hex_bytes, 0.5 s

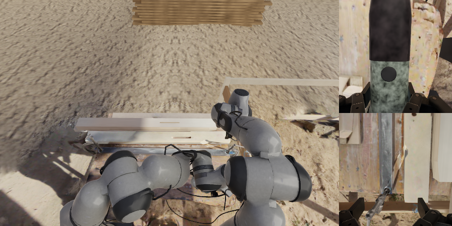R 357 937 602, 0 100 -1, 1 1 100, 88. L 250 1074 317, 0 99 12, -1 12 -99, 60. Camera 1150, 0 78 63, 100 -1 0

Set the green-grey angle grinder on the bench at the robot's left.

8008008008008008000006577D580C800800800C76
